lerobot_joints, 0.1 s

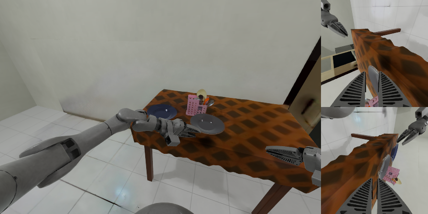R joints -107 -70 29 -66 -75 56 -38, 311 -498 110, 75 51 -42, 17 46 87, 12. L joints 26 27 56 -76 64 -42 -9, 432 -172 108, 25 -86 -44, 18 48 -86, 35. Base. Camera -117 25 603, 86 0 -51, 0 -100 0
{"right_j1.pos": -107.4, "right_j2.pos": -69.5, "right_j3.pos": 29.0, "right_j4.pos": -65.6, "right_j5.pos": -74.7, "right_j6.pos": 56.0, "right_j7.pos": -38.5, "right_grip.pos": 10, "left_j1.pos": 25.6, "left_j2.pos": 27.5, "left_j3.pos": 55.6, "left_j4.pos": -75.7, "left_j5.pos": 64.2, "left_j6.pos": -42.4, "left_j7.pos": -8.7, "left_grip.pos": 29, "forward.pos": 0.0, "left.pos": 0.0, "turn_left.pos": 0.0}

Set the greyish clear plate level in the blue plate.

{"right_j1.pos": -107.4, "right_j2.pos": -69.5, "right_j3.pos": 28.9, "right_j4.pos": -65.6, "right_j5.pos": -74.7, "right_j6.pos": 56.0, "right_j7.pos": -38.5, "right_grip.pos": 10, "left_j1.pos": 25.6, "left_j2.pos": 27.5, "left_j3.pos": 55.6, "left_j4.pos": -75.7, "left_j5.pos": 64.2, "left_j6.pos": -42.4, "left_j7.pos": -8.8, "left_grip.pos": 30, "forward.pos": 9.6, "left.pos": -4.1, "turn_left.pos": 0.8}
